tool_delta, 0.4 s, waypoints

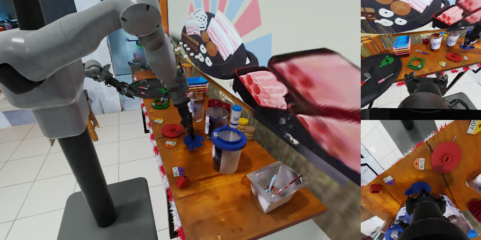R 56 526 696, 31 95 -8, 23 1 97, 15. L -300 476 1071, 80 60 3, 4 0 -100, 89. Camera 590, 0 53 85, 100 1 0

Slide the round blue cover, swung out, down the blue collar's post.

R409512363496498491485
